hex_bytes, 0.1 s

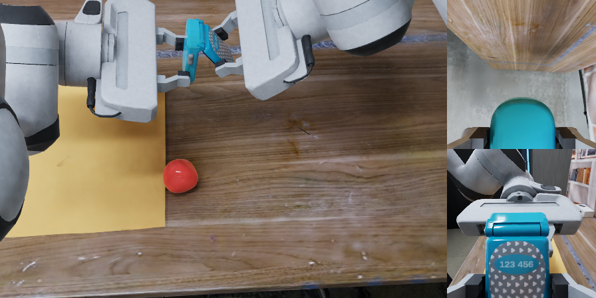R -2 649 532, -85 52 -9, -7 5 100, 50. L -60 666 527, 98 18 7, -8 5 100, 52. Camera 906, 0 87 50, 100 0 0

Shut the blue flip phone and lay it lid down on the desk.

8017FA8157FF86F80174280780180D8017C17FF6B2
